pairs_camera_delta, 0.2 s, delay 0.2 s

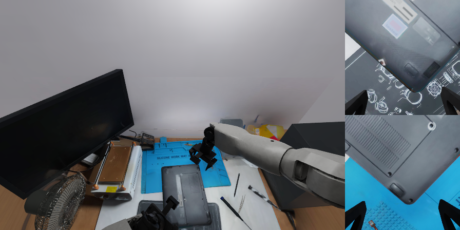R 142 252 891, -22 83 51, -74 -48 47, 89. L -35 436 702, 23 43 87, 75 49 -44, 89. Base. Camera 875, 2 -70 -71

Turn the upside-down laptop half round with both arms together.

R: position x=-6 y=-2 z=+1 rotation rx=+0.0 ry=-0.7 rz=-0.6 grip=+1 | L: position x=+14 y=+13 z=-8 rotation rx=-1.8 ry=+0.4 rz=-1.5 grip=+1 | base forward=+0 left=+0 turn_left=+0.0
